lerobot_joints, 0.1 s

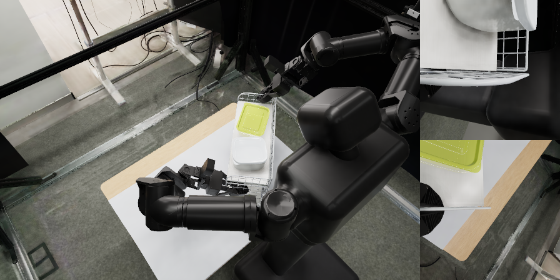R joints -127 -68 126 -125 -107 43 -11, 441 -181 243, 41 39 -82, 68 -74 -1, 4. L joints 89 131 36 -92 54 -53 -65, 192 123 159, -71 -66 -27, -68 73 1, 4. Camera -112 520 1208, 45 -34 -83, -62 -79 0
{"right_j1.pos": -126.5, "right_j2.pos": -68.4, "right_j3.pos": 126.1, "right_j4.pos": -124.8, "right_j5.pos": -107.0, "right_j6.pos": 43.3, "right_j7.pos": -11.3, "right_grip.pos": 4, "left_j1.pos": 89.3, "left_j2.pos": 131.2, "left_j3.pos": 35.5, "left_j4.pos": -92.4, "left_j5.pos": 54.5, "left_j6.pos": -52.5, "left_j7.pos": -65.1, "left_grip.pos": 5}

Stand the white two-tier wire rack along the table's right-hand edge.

{"right_j1.pos": -126.9, "right_j2.pos": -68.4, "right_j3.pos": 125.7, "right_j4.pos": -124.8, "right_j5.pos": -106.8, "right_j6.pos": 43.0, "right_j7.pos": -11.4, "right_grip.pos": 0, "left_j1.pos": 89.4, "left_j2.pos": 131.1, "left_j3.pos": 35.7, "left_j4.pos": -92.4, "left_j5.pos": 54.8, "left_j6.pos": -53.0, "left_j7.pos": -64.9, "left_grip.pos": 0}
